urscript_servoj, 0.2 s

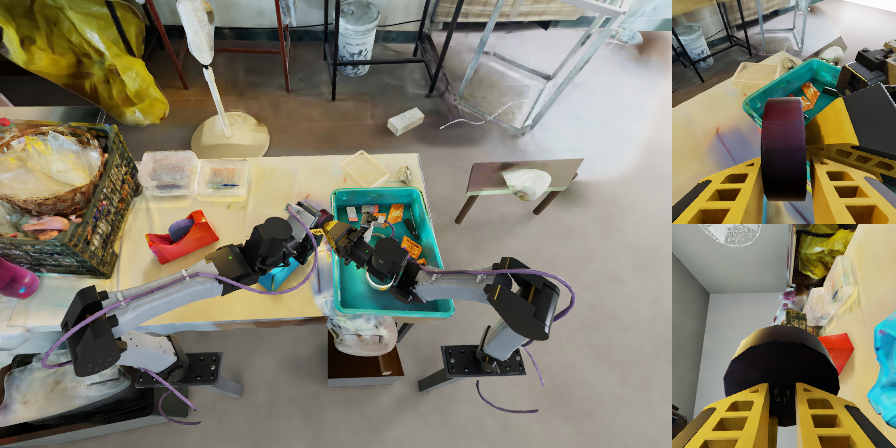R joints 58 97 48 48 10 90, 285 8 224, 67 75 -2, -1 -1 -100, 13. L joints -57 83 63 -7 -14 -6, 277 45 240, 68 -59 -44, -66 -75 -2, 26. Camera -144 17 987, 50 -3 -87, -3 -100 2
servoj([1.0164, 1.7012, 0.8375, 0.8429, 0.1772, 1.5735]) # right
rq_move(220) # right
servoj([-0.9934, 1.4528, 1.0980, -0.1189, -0.2466, -0.1119]) # left
rq_move(184) # left

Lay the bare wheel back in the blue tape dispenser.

servoj([1.0199, 1.7004, 0.8371, 0.8399, 0.1833, 1.5727]) # right
rq_move(255) # right
servoj([-0.9941, 1.4527, 1.0972, -0.1176, -0.2424, -0.1118]) # left
rq_move(228) # left
